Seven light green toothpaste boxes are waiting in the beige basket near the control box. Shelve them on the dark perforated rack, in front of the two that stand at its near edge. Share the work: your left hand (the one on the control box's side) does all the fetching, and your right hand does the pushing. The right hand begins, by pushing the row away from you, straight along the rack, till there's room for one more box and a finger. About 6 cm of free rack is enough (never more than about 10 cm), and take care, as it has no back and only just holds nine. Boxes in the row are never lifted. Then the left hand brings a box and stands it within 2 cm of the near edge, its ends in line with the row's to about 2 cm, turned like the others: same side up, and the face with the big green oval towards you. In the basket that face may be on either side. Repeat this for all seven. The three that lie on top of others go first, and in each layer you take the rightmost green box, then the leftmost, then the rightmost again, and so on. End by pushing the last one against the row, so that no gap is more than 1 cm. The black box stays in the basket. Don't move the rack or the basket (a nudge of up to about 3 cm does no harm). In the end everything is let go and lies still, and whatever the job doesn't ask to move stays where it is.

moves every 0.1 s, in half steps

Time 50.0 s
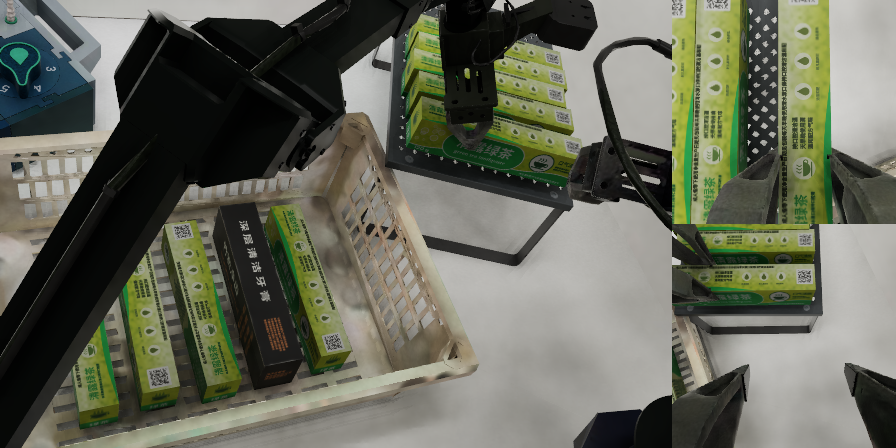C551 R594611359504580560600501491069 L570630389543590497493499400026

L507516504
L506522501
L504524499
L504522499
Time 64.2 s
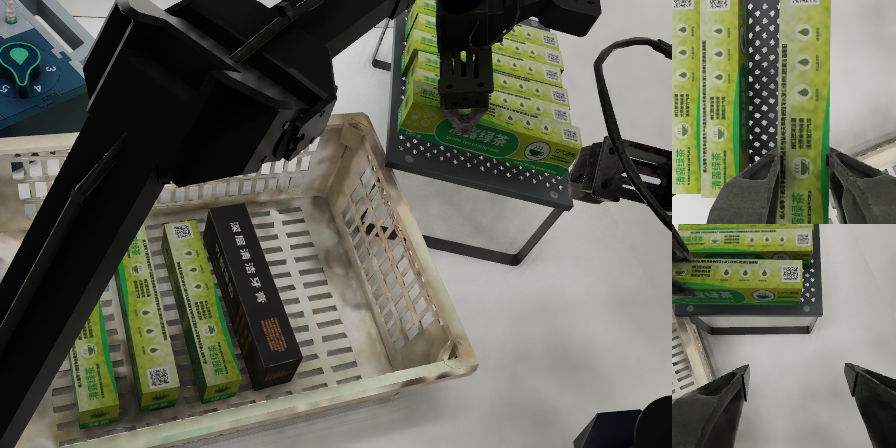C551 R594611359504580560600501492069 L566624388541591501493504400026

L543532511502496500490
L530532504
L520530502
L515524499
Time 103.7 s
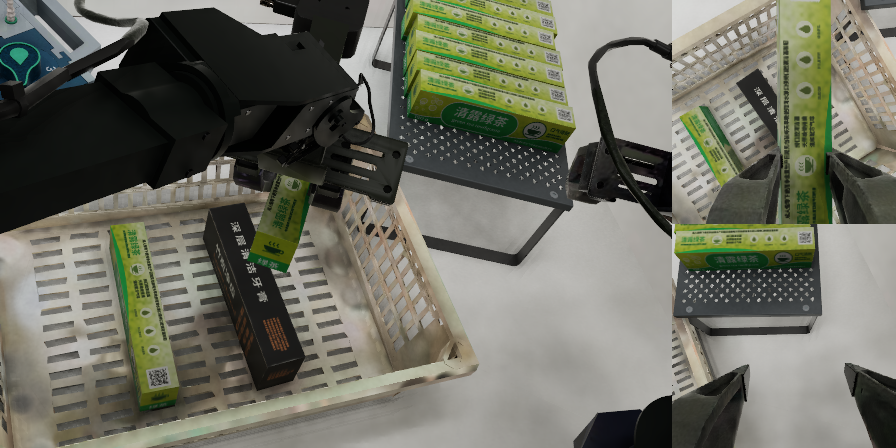C551 R593611359506580560600500490069 L522619351515591537597493476026

L546486534498540498490
L548488534498538498490
L550492535498540498490
L550494537498540498490
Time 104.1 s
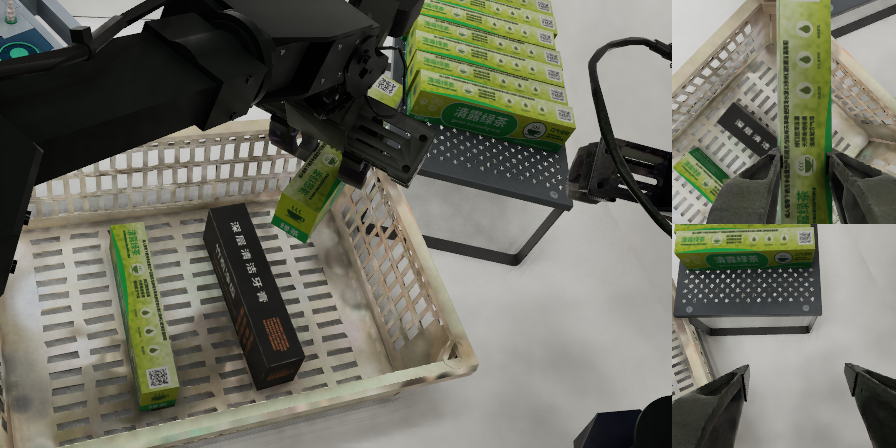C551 R593611359506580560600500490069 L530617358524592532587494451026

L550498537498540498490
L550500537499538496490
L552500535499540496490
L552500537499540496490
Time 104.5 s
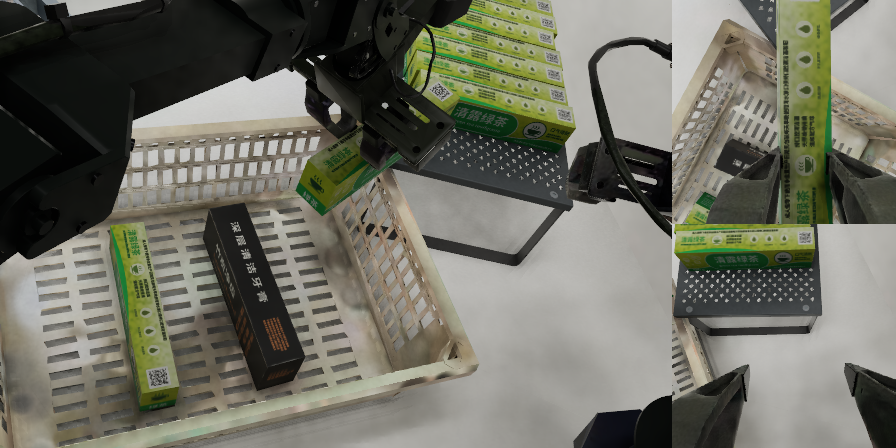C551 R593611359506580560600500490069 L537618365531592524571495430026

L552500537499540496490
L552498537499540496490
L554498535499540496490
L552498535498540498490
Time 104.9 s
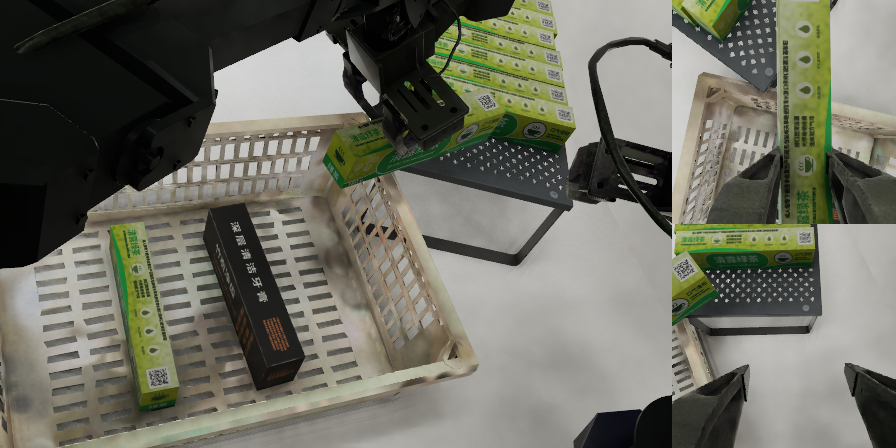C551 R593611359506580560600500490069 L544619371536592516552495415026

L552496535499540496490
L552494535499540496490
L552494535499540496490
L552494535501540496490
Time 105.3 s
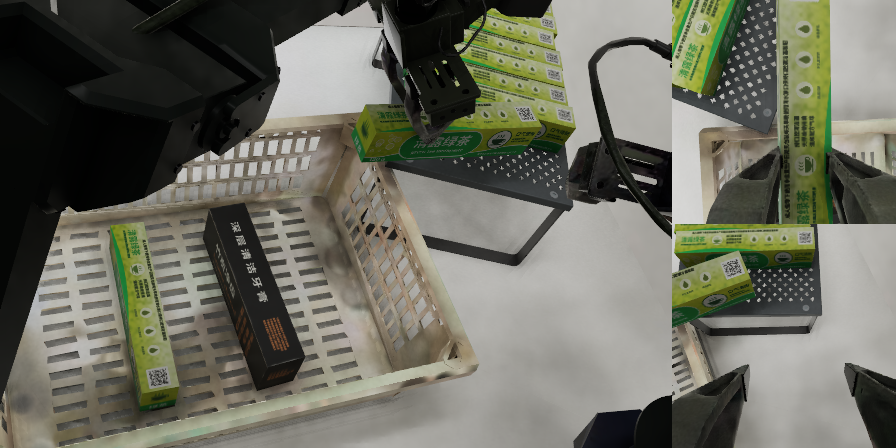C551 R593611359506580560600500490069 L553620379538592505525495403026

L554494535501540494490
L562500535499540494490
L568510536499540496490
L551504521499528496490
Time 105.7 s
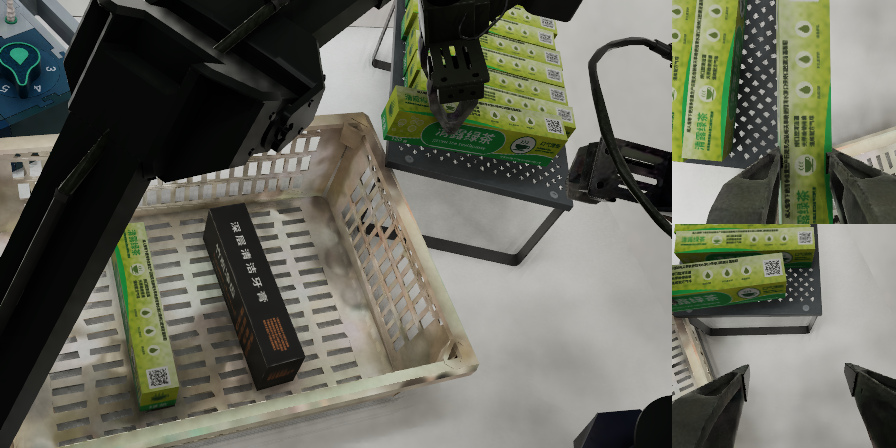C551 R593611359506580560600500490069 L561624387538593496502494400026

L547510510499516494490
L553510503501512494490
L555516499501510494490
L550508494501510494490
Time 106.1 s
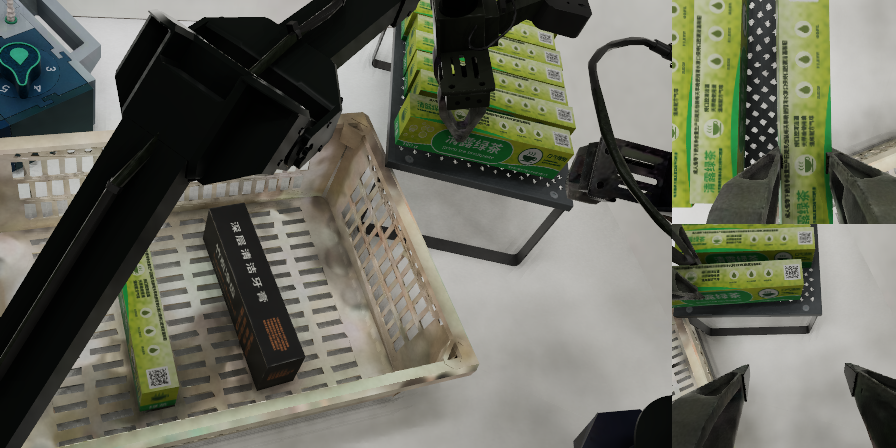C551 R593611359506580560600500490069 L567629390538592493496494400026

L537506491501508494490
L524504491501504494490
L518498491501502494490
L517500487499502494490
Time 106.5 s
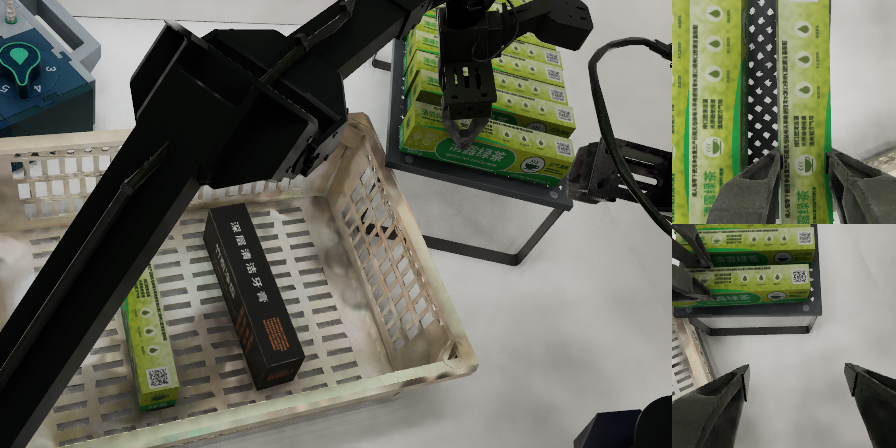C551 R593611359506580560600500490069 L569632390538592494495495400026

L515502485499502496490
L515500487
L515500487
L515502487
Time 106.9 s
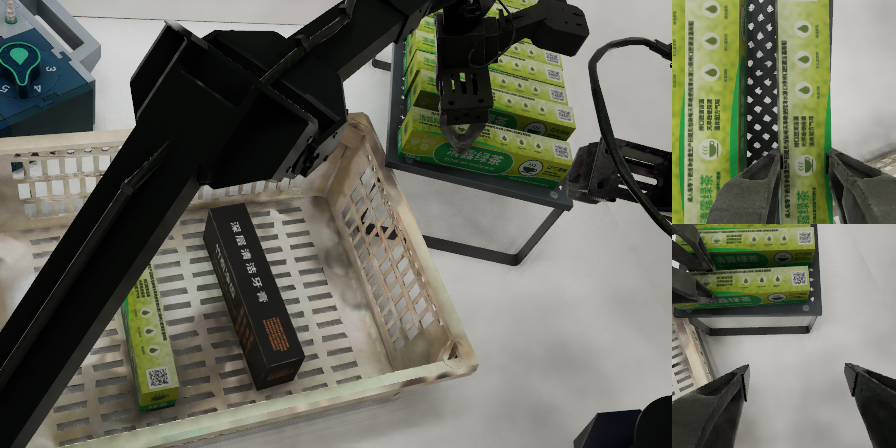C551 R593611359506580560600500490069 L569634390538592494495495400026

L515504485
L515502485
L515500485
L513498484
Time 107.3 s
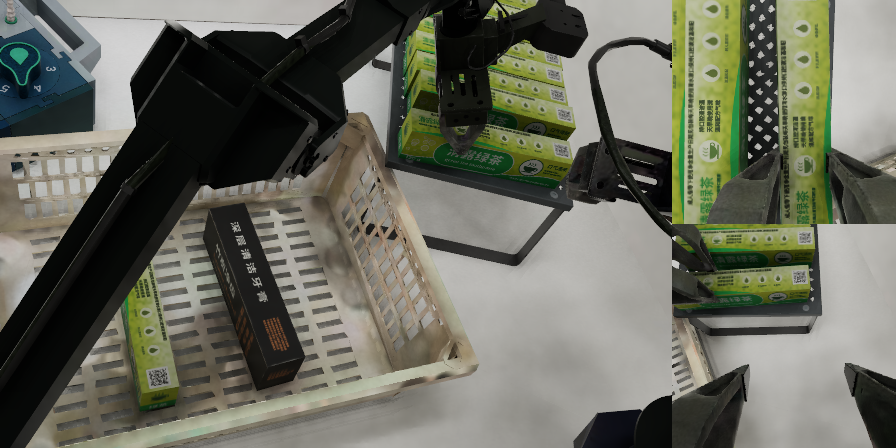C551 R593611359506580560600500490069 L569634390538592494495496400026

L513500484
L513498484
L513500484
L513500484
L513500484
L513500484
L513500484
L513500484
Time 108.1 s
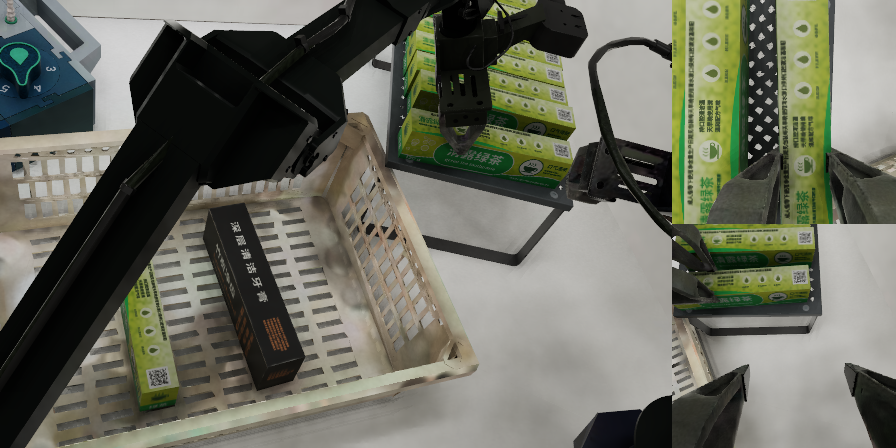C551 R593611359506580560600500490069 L569634390539592494495496400026

L513498486
L513500484
L513500484
L511498486496502497524
L513498486496502497524
L511498486498502498520
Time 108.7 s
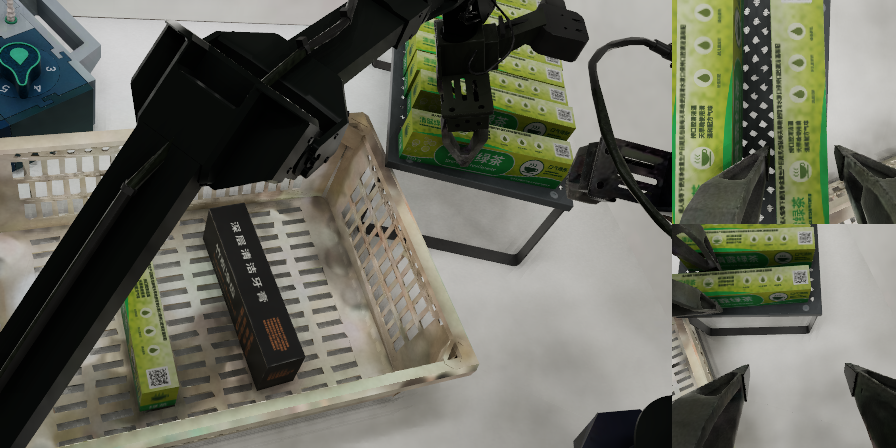C551 R593611359506580560600500490069 L570635389539592493494495400046

L506494493
L502490500
L497488504
L497488504
R492516511498500502500 L497460504500500498505
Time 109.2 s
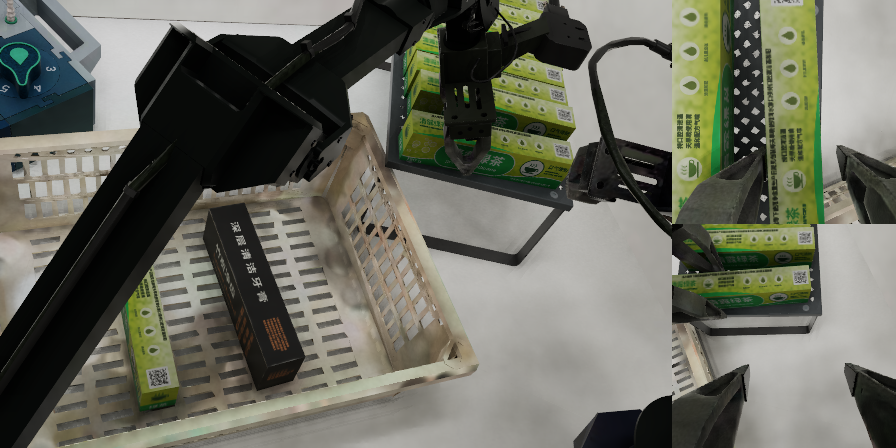C551 R593612359505580560600501490069 L571636388539592492493494400050

R485530522496500501500 L499432504502500498505
R479550534492500500500 L494420507503500495505
R476562540490500500500 L487422512506498489500
R476566540492500500500 L485428515505498487500
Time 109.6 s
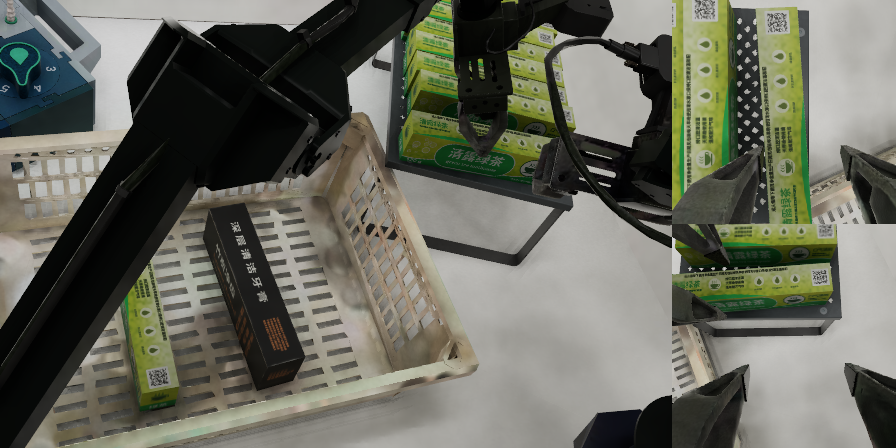C551 R588619365504582557600501491069 L571625387542590492492495400055

R476566540492500500500 L460460514505498485495
R475566542492500500500 L438490512506496483495
R475568544492502500500 L426506512506494483500
R483542531 L445508509502494488500
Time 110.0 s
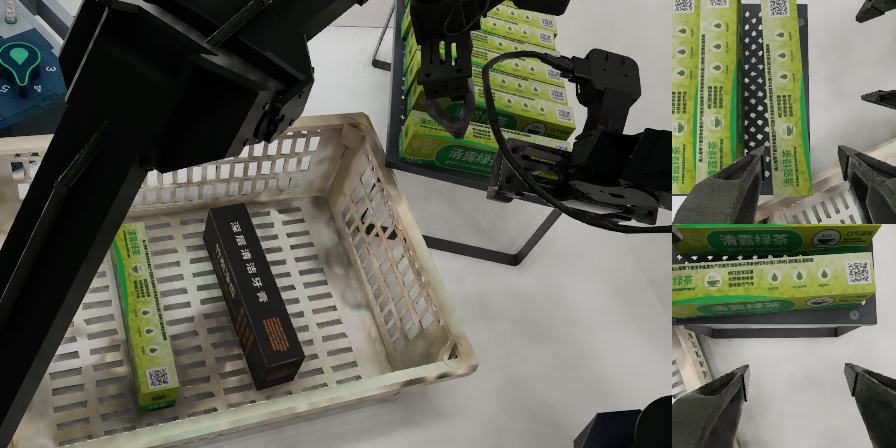C551 R584632371505585552600499491069 L562623388550586494492498400051

R481532541497502504500 L454512507502496490495
R478532557497500504500 L459516502502498488495
R482530558 L463514503502496488500
R493514564 L472514507502494492474
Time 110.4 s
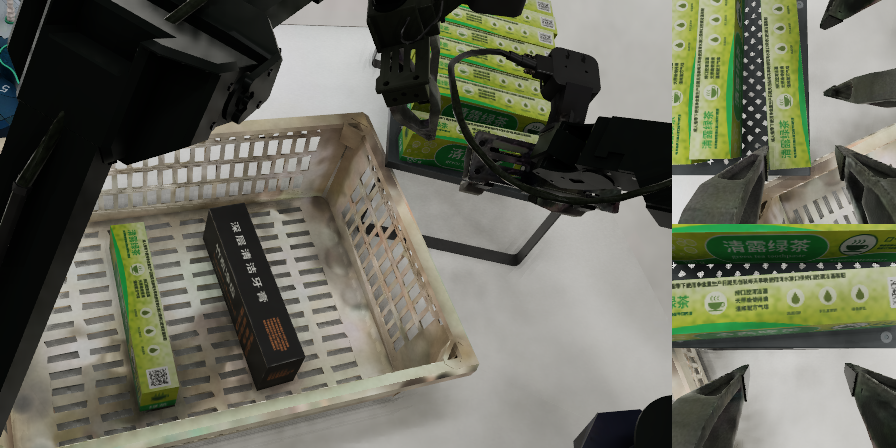C551 R581639378505587549600499492069 L556626388556583496492500400041

R499500573 L484518507501496496474
R503494574 L493538503500498498473
R504492568 L495556503498498500486
R501490545 L495570505498498500494
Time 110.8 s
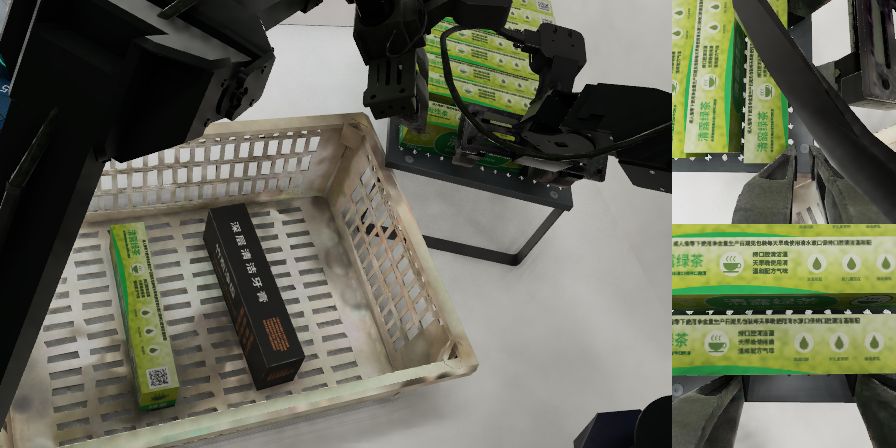C551 R582640389505587549600499492069 L556630388557582498492502400008

R501488527 L493582503
R501486515 L491568502
R500486510 L491560504495496503500
R500486510 L491556502495496503500
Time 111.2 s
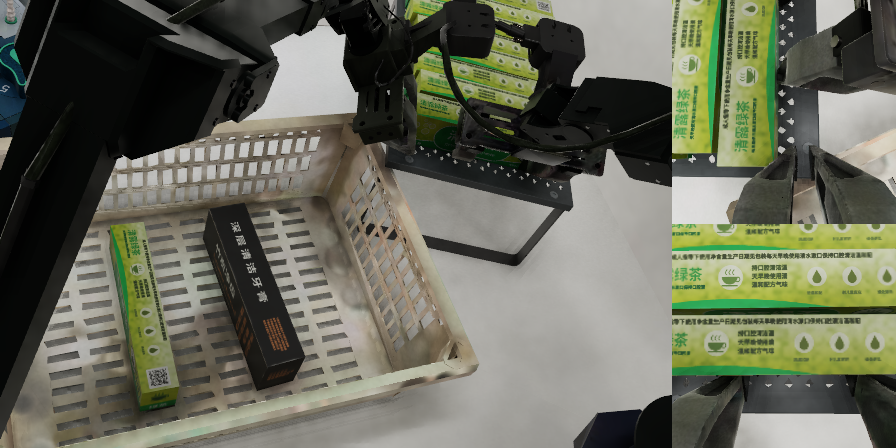C551 R582641390505587549600499492069 L556638388558582498493502400007

R500486510 L491552502
R500486512 L493540503
R499488514 L492534500
R500492518 L490534498495500503500
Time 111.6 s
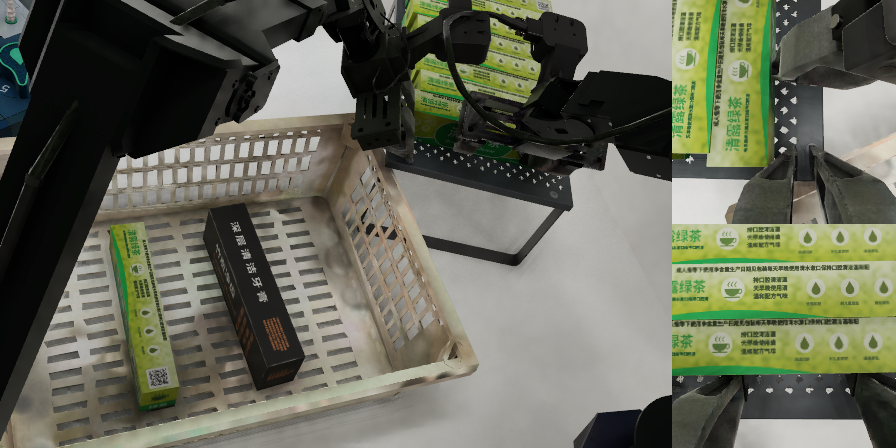C551 R582640391504587549600500492069 L556640389558581499493503400007

R502494521 L490534500495500503500
R503494523 L490532500495500503500
R503492525 L490534498493500505500
R503492525 L490532498495500505500
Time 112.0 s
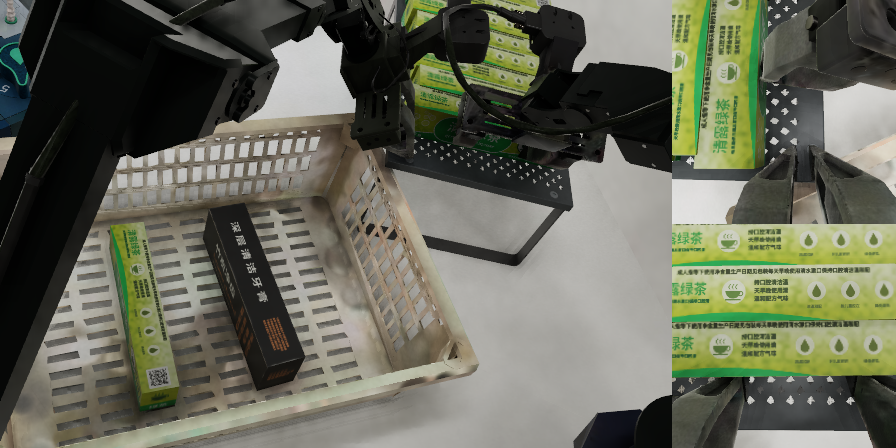C551 R582639394504587549600500492069 L556640389559581498493503400007

R505494526 L490532498495500505500
R504494521 L490532498495498505500
R503494515 L490532498495498505500
R504494511 L490532498495500505500
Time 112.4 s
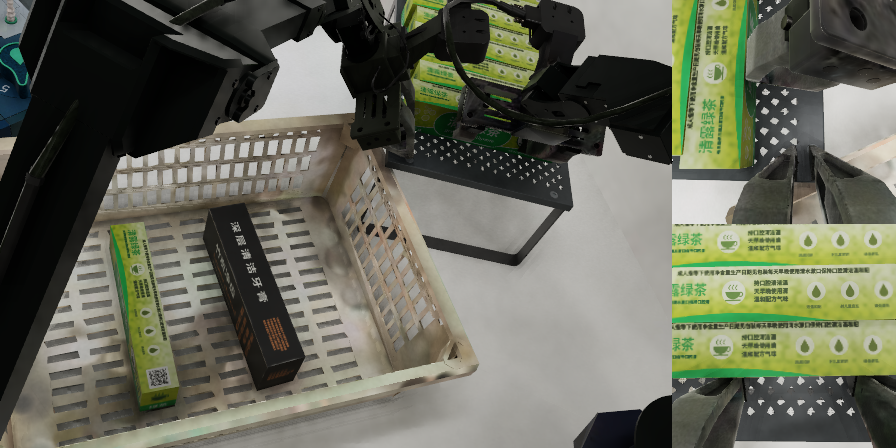C551 R582639396504587549600500492069 L556640389559581498493503400007

R502494509 L490530500497500505500
R502494509 L490532498495500505500
R502494509 L490532498495498505500
R502496509 L490532498495498505500
R503496507 L490532498495500505500
R502498502 L490530500497500505500
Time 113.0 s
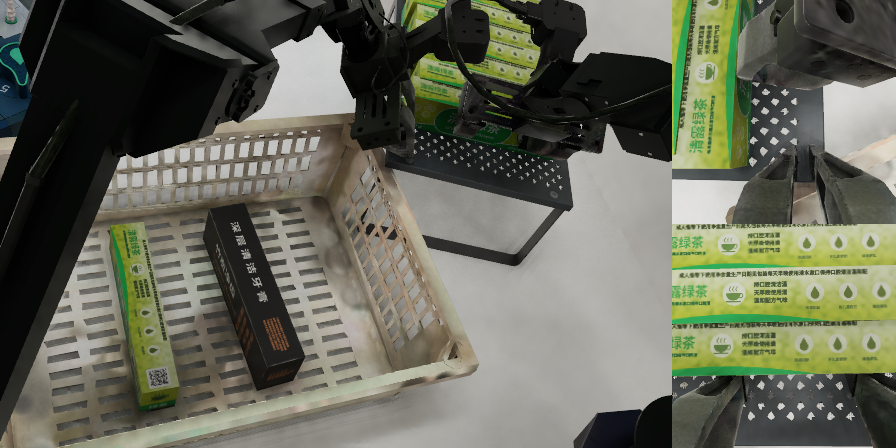C551 R582639397504587550600501491069 L556640389559581498493503400007

L490532498495500505500
L490532498495498505500
L490532498495498505500
L490532498495500505500
L490530500497500505500
R505490487 L490510498495500505500
R510480473 L490488498495498505500
R517462446504500499500 L476452499497500505518
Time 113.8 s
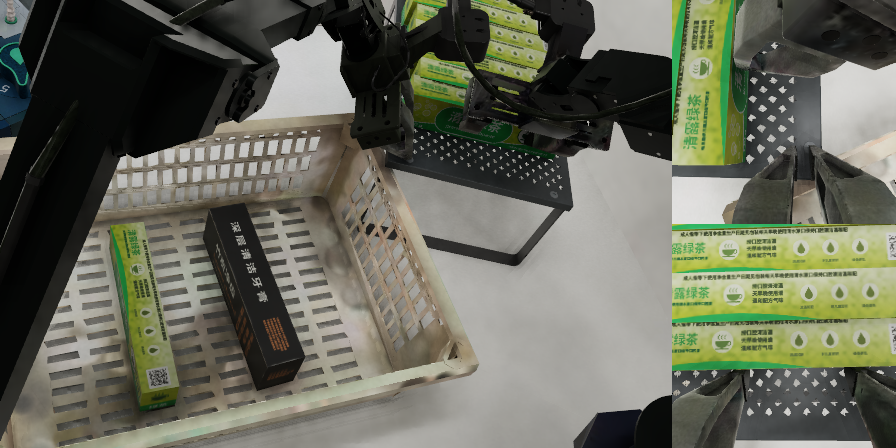C551 R583635396504586552600501491069 L555640388557582496493500400011

R523456419 L464416505500500502518
R520458410502498498500 L455418501502508500524
R516466409502498498500 L448440494504516501515
R515474417 L450466486504522503508
